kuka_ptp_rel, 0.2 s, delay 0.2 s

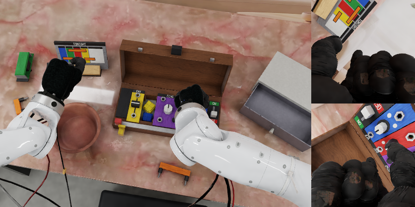R joints -44 -53 8 -110 -77 28 60, 430 -83 118, 5 -8 -100, -98 -17 -4, 35, tips 8 -122 200, 6 -171 199, 8 -122 129, 21 -120 123, 31 -118 111. L joints 63 -18 -20 -115 70 44 -3, 466 280 185, 55 -3 -84, 84 -4 55, 33, tips -10 120 190, -10 168 192, -1 122 126, 9 123 120, 18 125 101. Camera 85 -24 957, 38 6 -93, 15 -99 0

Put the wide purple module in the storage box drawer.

R: PTP_REL {A1 -0.02, A2 -0.89, A3 -0.10, A4 0.61, A5 -0.60, A6 0.33, A7 0.30}
R: GRIP(39.9)
L: GRIP(35.5)
